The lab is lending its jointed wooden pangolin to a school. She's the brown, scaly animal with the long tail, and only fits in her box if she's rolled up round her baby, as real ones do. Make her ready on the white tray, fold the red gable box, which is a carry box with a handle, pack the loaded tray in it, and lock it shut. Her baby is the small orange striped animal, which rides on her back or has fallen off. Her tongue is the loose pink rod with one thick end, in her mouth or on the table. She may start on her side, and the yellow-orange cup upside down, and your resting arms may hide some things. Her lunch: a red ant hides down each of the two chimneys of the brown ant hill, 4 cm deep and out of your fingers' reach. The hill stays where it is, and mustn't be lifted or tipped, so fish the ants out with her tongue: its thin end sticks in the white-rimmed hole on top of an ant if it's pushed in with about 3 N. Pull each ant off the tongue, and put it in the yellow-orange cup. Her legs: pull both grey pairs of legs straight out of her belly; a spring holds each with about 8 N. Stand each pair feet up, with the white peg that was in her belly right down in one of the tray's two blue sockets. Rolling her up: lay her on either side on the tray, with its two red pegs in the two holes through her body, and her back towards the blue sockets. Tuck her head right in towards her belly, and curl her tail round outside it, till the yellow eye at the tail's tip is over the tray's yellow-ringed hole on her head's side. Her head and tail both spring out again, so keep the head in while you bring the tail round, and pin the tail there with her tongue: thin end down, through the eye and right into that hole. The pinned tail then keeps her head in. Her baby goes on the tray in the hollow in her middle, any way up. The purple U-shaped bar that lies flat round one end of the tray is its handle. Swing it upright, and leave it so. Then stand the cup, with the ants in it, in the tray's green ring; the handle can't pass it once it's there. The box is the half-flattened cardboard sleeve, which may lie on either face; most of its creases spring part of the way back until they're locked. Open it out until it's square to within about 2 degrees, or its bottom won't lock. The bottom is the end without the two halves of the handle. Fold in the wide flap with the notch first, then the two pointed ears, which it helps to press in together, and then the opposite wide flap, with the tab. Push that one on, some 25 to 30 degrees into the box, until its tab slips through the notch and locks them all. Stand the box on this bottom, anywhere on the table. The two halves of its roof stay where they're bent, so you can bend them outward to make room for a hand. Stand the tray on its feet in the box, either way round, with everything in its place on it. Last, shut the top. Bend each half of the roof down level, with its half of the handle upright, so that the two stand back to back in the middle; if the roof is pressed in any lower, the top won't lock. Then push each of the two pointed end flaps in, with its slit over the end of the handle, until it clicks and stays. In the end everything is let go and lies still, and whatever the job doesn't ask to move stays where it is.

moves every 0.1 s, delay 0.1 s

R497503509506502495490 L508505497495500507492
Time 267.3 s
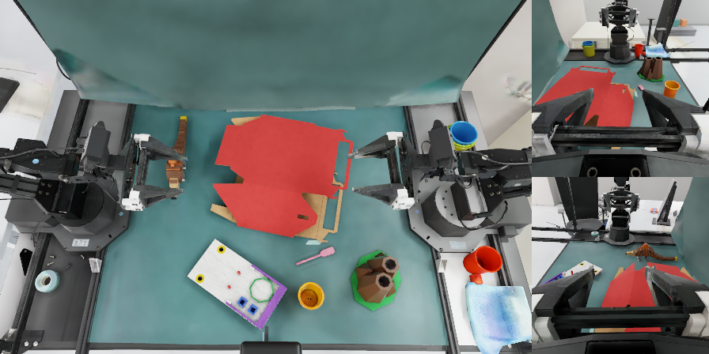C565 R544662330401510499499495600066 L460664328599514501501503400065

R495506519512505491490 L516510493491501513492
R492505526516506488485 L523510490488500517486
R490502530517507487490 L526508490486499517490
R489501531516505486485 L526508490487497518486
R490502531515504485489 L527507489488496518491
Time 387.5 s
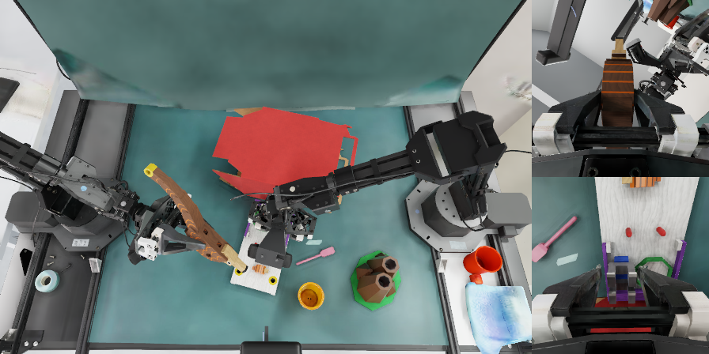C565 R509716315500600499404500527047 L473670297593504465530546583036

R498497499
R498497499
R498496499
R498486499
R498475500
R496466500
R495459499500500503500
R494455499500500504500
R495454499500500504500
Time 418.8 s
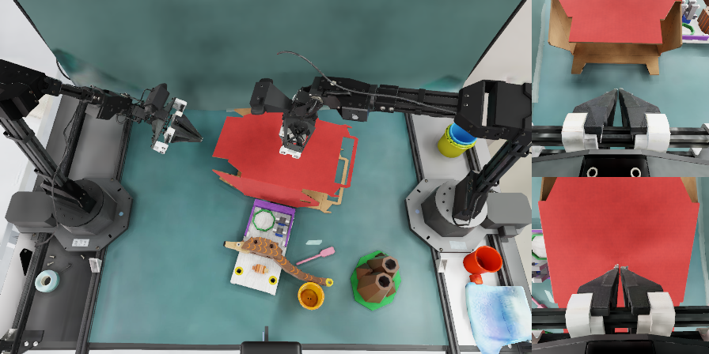C565 R514691365475596507523499597000 L456711377588543478476500403000

R500505501
R500504501
R500503501
R500503501
R500503500
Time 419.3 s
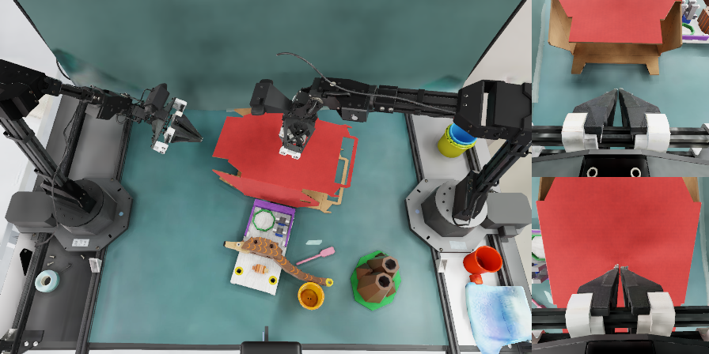C565 R514692365475597507523499597000 L456711377588543478476500403000

R500502500
hold
hold
R500502500
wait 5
R500506501
R500512501
R500511500
R500509501
R501509500
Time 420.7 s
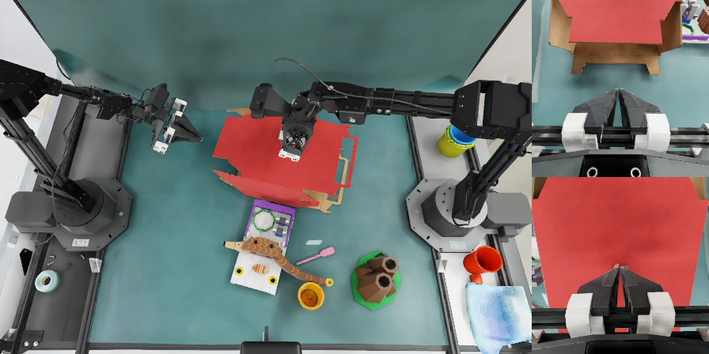C565 R514695365475597507523499597000 L456711377588543478476500403000

R501507501
R501506501
R501507501
R502509500
R503511499
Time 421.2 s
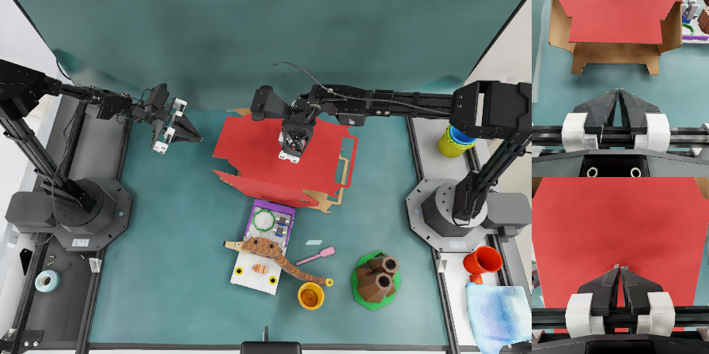C565 R514697365474596507523499597000 L456711377588543478476500403000

R503510500
R504510502
R504510502
R504510501
R504510501
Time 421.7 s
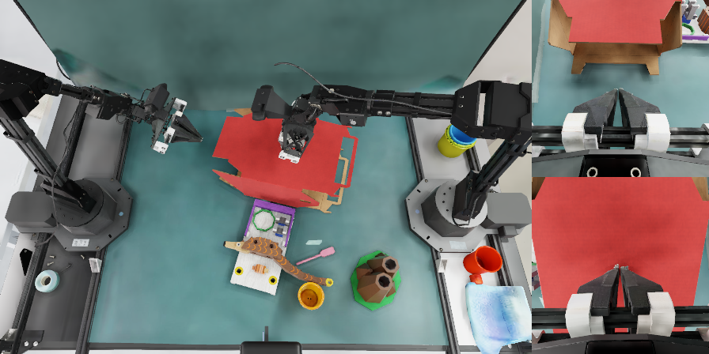C565 R513697365472596507523499597000 L456711377588543478476500403000

R504510502
R504510501
R504510502
R504510502
R504510501
R504510502
R504510502
R504510501
R504510501
R504510501
R504510501
R504510502
R504510501
R504510501
R504510501
R504510501
R504510502 L504507488501500501500
R504510502 L507514478
R504510501 L510519469501500502500
R504510502 L510520467500500503500
R504510502 L509521468499500503500
R504510501 L507520471499499503500
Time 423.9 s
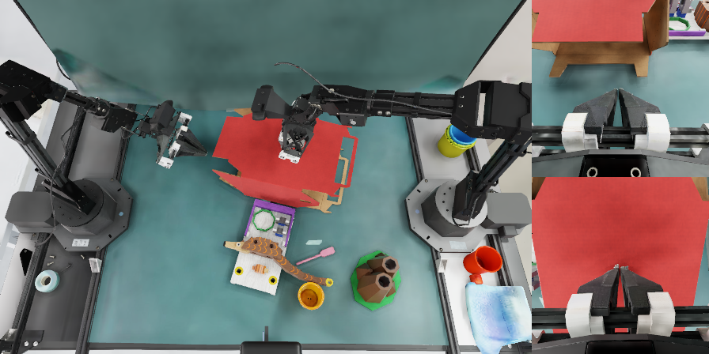C565 R513697365472596507523499597000 L460717367587545479475503403000

R504510502 L505518477499499503500
R504510502 L504516482498499503500
R504510501 L504514486
R504510501 L504513488
R504510501 L503511489
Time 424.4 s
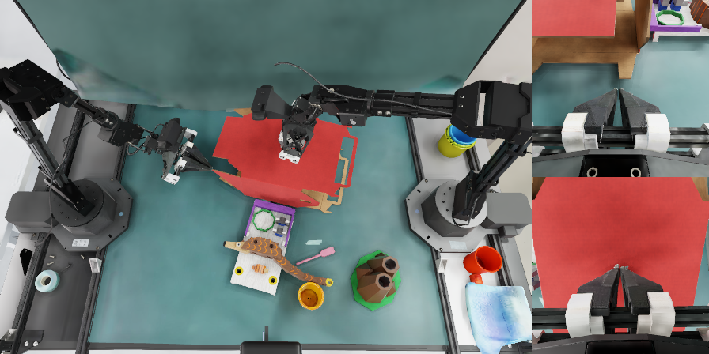C565 R513697365472596507523499597000 L463722359586547480476502403000

R504510501 L501509492
R504510501 L501509494
R504510502 L502510494
R504510501 L504510494
R504510502 L504510494
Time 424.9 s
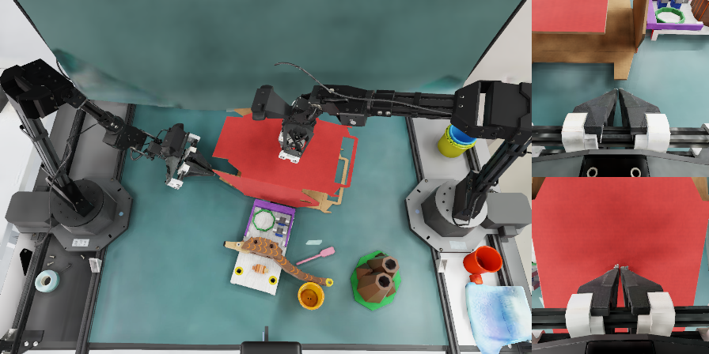C565 R513697365472596507523499597000 L465724357586547480476502403000

R504510501 L503508496
R504510501 L501506498
R504510501 L500504498
R504510502 L500502499
R504510502 L500503499
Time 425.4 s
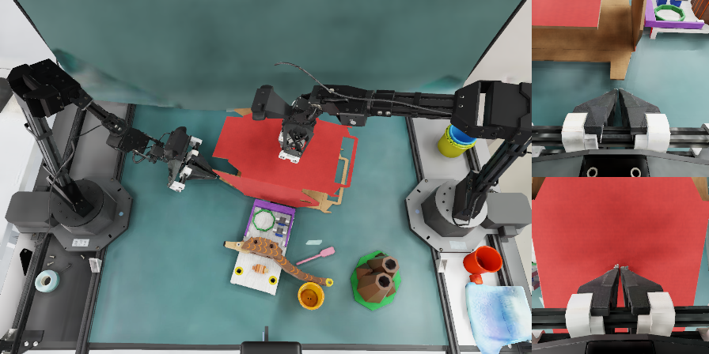C565 R513697365472596507523499597000 L465726356586547479476501403000

R504510501 L500503499
R504510501 L500503499
R504510502 L500503499
R504510502 L500503499
R504510501
R504510501
R504510501
R504510501
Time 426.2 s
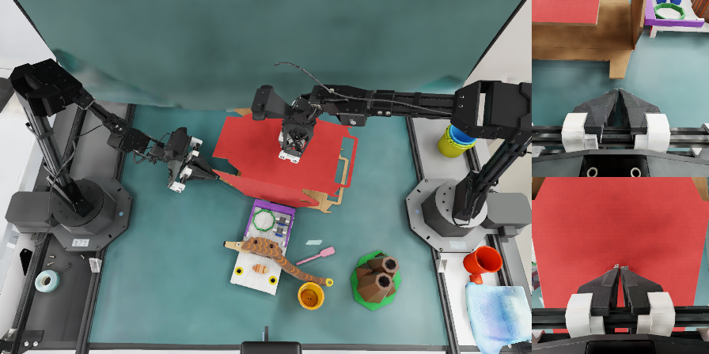C565 R513697365472596507523499597000 L465727356585548479476500403000

R504510501
R504510502
R504510502
R504510501 L505499498
R504510501 L511499497
R504510501 L515498496
R504510501 L515498496
R504510501 L515493498500502499500
R504510501 L515487498499505498500
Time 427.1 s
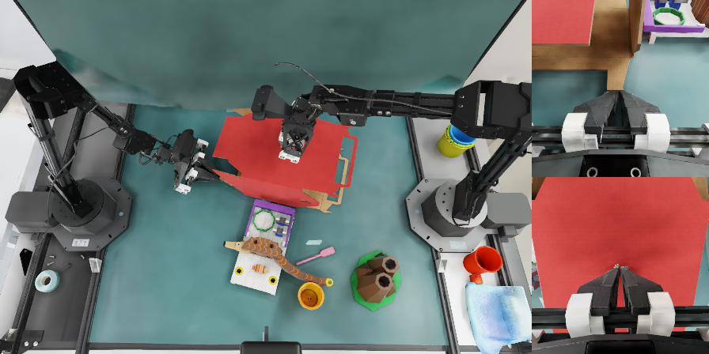C565 R513697365472596507523499597000 L470726354585548478474501403000

R504510501 L515482498499508496500
R504510502 L516478497499509495500
R504510501 L518477497499511492500
R504510501 L519478497498513490500
R504510501 L519482497496515488500
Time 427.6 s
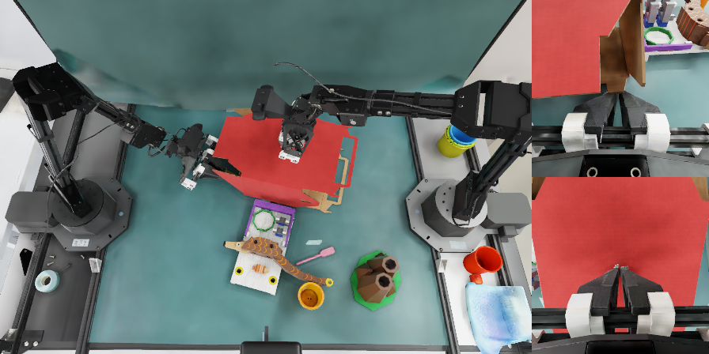C565 R513697365472596507523499597000 L476720352584542466462500407000

R504510501 L518487496494516488500
R504510502 L517490496494512490500
R504510501 L516491498495508492500
R504510501 L516492499496505494500
R504511501 L511494498498503496500
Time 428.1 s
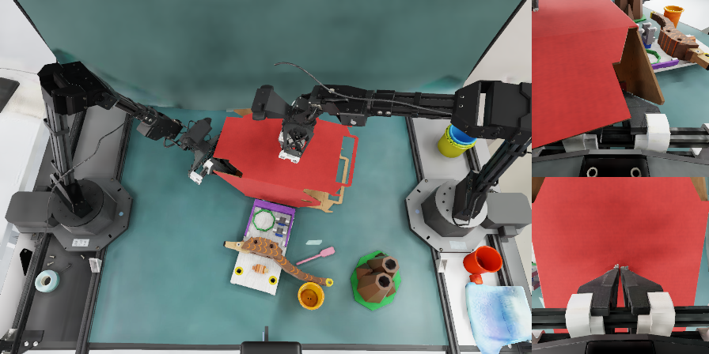C565 R513697365472596507523499597000 L483717351581527448446500416000

R504511501 L509495498499501497500
R504511501 L509496498
R504511501 L511496498499500498500
R504510501 L511496498
R504510501 L511496498498500498500
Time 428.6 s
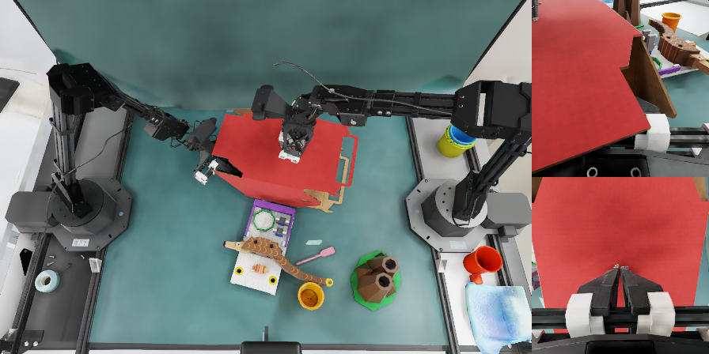C565 R513697365472596507523499597000 L487716350581524446444501417000

R504511501 L508496499
R504511501 L505497500
R504510501 L503496500
R504509501 L503496500
R504510501 L503495501
R504511501 L503496500
R504510501 L503495501
R504510501 L503496500
R504510501 L503496500
R504509501 L503495501
R504509501 L503496500
R504511501 L503495501
R504509501 L503495501
R504509501 L503495501
R504510501 L503495501
R504510501 L494493507501496501500
R504510501 L483490514502492503500
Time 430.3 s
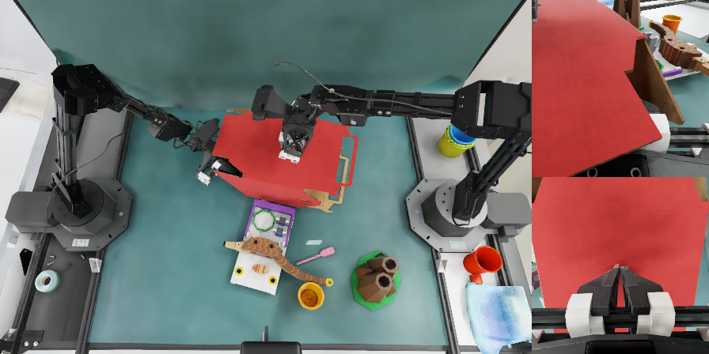C565 R513697365472596507523499597000 L488716349581523445444500417000

R504510501 L474488520503489504500
R504510501 L470488524504488505500
R504510501 L470487525504488505500
R504510501 L471486523504487506500
R504510501 L481480521503486505500
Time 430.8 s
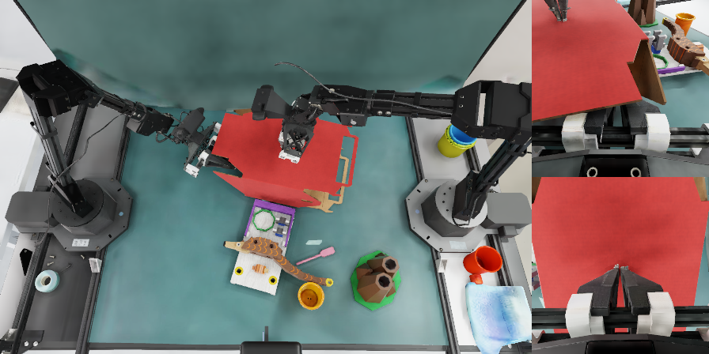C565 R513697365472596507523499597000 L480711357586529458456500410000

R504510501 L490475520502485504500
R504510501 L496472516501487503500
R504510501 L499470515501488503500
R504509501 L501469509501493502500
R504510501 L503468503502496501500
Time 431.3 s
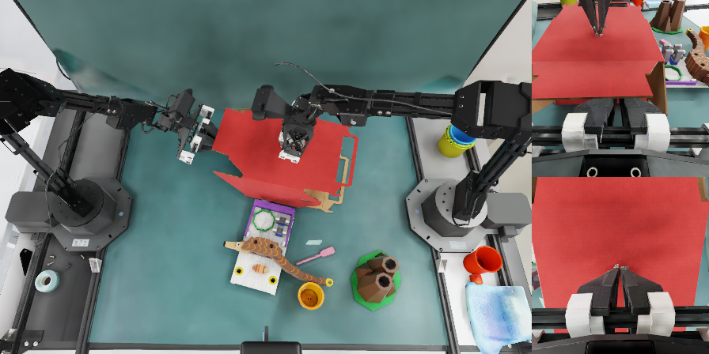C565 R513697365472596507523499597000 L477699364591534475474499403000

R504510501 L506466501
R504510501 L507465500
R504511501 L505476501
R504510501 L502488502
R504510501 L500496504
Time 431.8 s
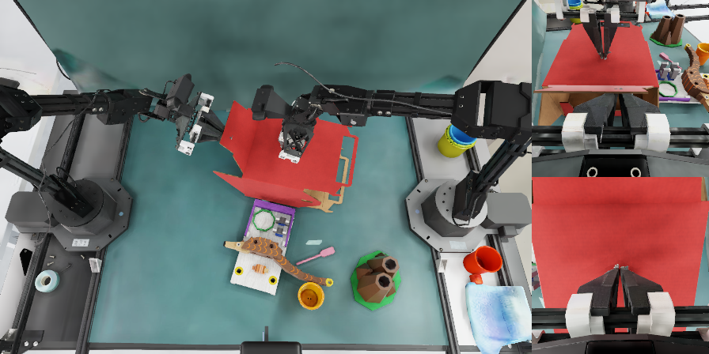C565 R513697365472596507523499597000 L480687364591535477476499403000

R504510501 L499498504
R504510501 L499498503
R504510501 L500499503
R504510501
R504510501
R504510501
R504510501
R504510501
R504510501
R504510501
R504510501
R504510501
R504510501 L490508510500500502500
R504510501 L481515519501500503500
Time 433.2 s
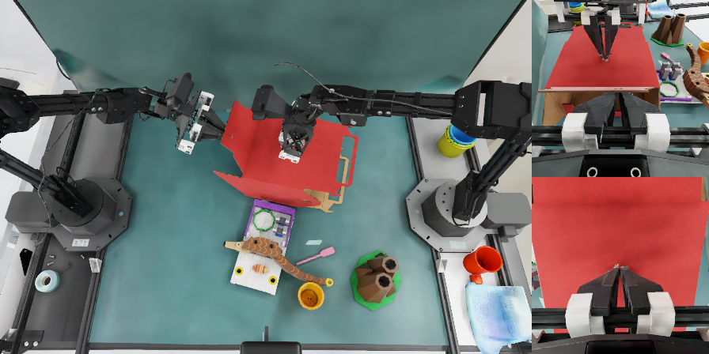C565 R513697365472596507523499597000 L480687365591536478476501403000

R504510501 L476521524501500504500
R504510501 L475524525500500505500
R504510501 L476525524500501506500
R504510501 L477524523500501505500
R504510501 L488521527499498504531
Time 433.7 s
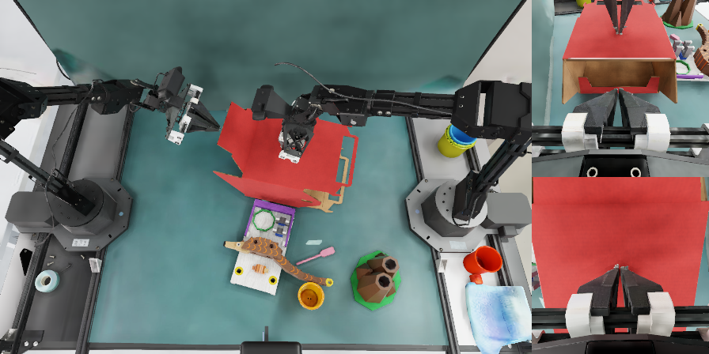C565 R513697365472596507523499597000 L470694376589541479476502403000

R504511501 L499519532499495502531
R504511501 L506518531499494501523
R504510501 L510517533499493501539
R504510501 L512516535499492500535
R504511501 L513514534500493500522
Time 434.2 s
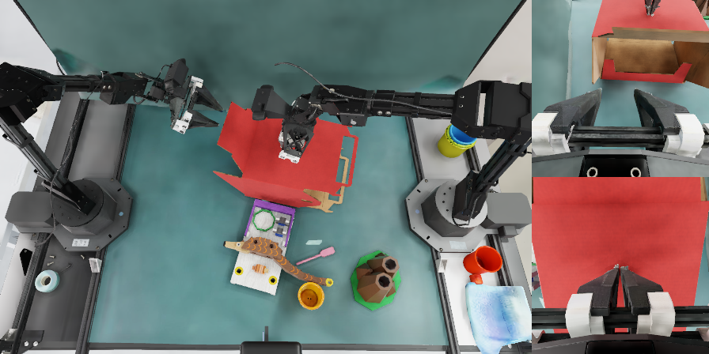C565 R513697365472596507523499597000 L470701390589543486484501401051

R504510501 L508510521499495500500
R504511501 L503506509
R504511501 L511503499499500500500
R504510501 L521502493499502500500
R504511501 L529502488499503501500
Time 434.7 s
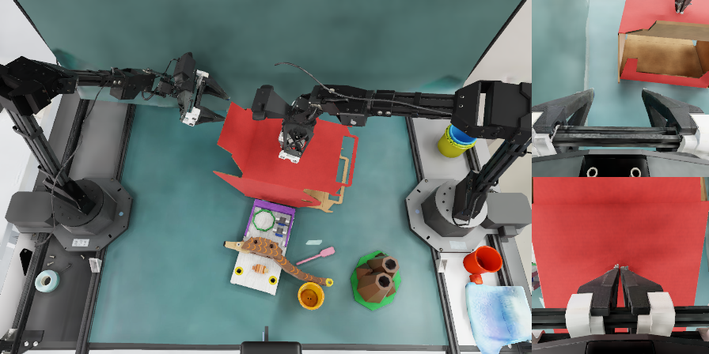C565 R513697365472596507523499597000 L474704397590543492490502401064

R504510501 L533502484499504501500
R504511501 L520502479499506500500
R504510501 L506502474499507500500
R504511501 L500501471499507500500
R504511501 L498502466499507501500
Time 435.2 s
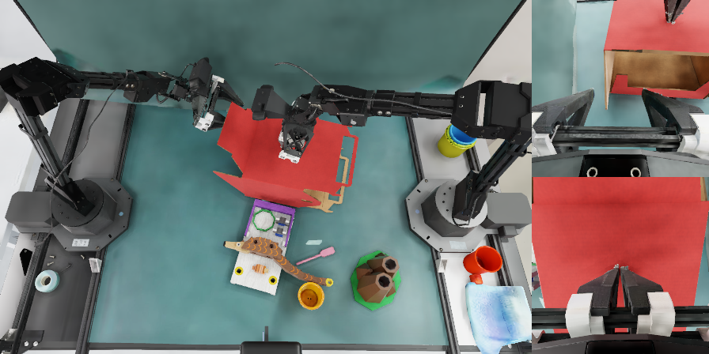C565 R513697365472596507523499597000 L483704391589543486484501401064

R504510501 L504499464500506500500
R504511501 L508498463500506500500
R504511501 L513499467500504500500
R504510501 L515499470500503500500
R504510501 L518499474
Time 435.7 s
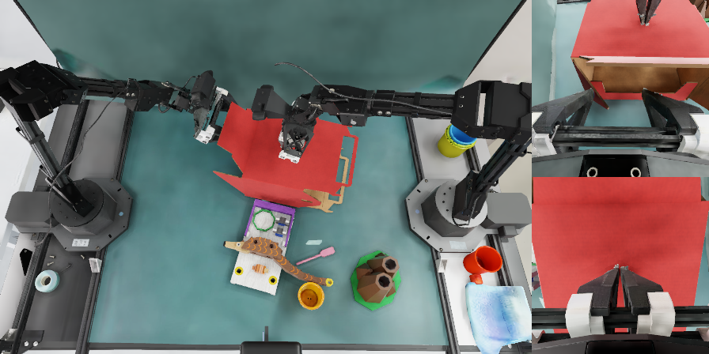C565 R513697365472596507523499597000 L486705381588544481478501402064

R504510501 L519499478
R504510501 L520499481
R504510501 L522498481
R504510501 L516499484
R504511501 L509501489
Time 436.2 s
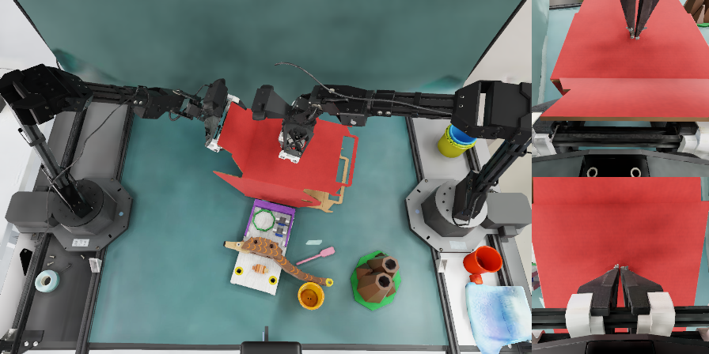C565 R513697365472596507523499597000 L493704375588544481478502403064

R504510501 L489502494
R504510501 L472502498
R504511501 L473502499
R504510501 L471499502
R504511501 L471500499
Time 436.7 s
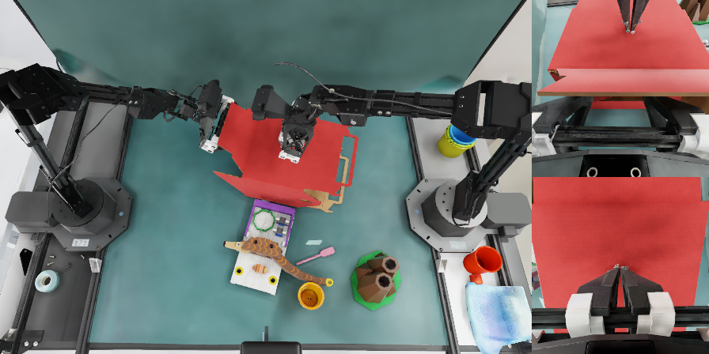C565 R513697365472596507523499597000 L488705375588544480477501403064

R505510501 L470499499
R504510501 L479499498
R504510501 L482500497
R504510501 L484501495
R504510501 L483501496
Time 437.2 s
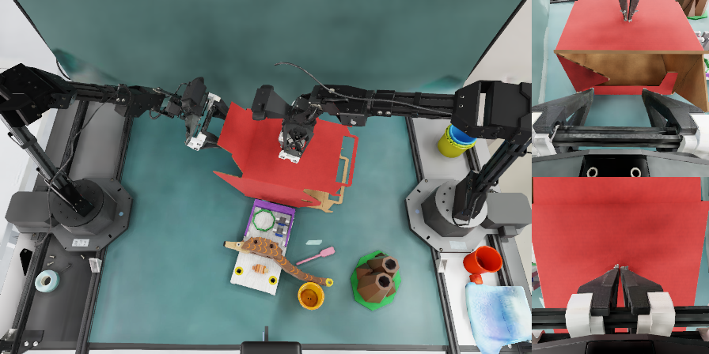C565 R513697365472596507523499597000 L479704376588543480477501403064

R504510501 L485501496
R504510501 L487501496
R504510501 L488502496
R504511501 L488501495
R504510501 L488502496
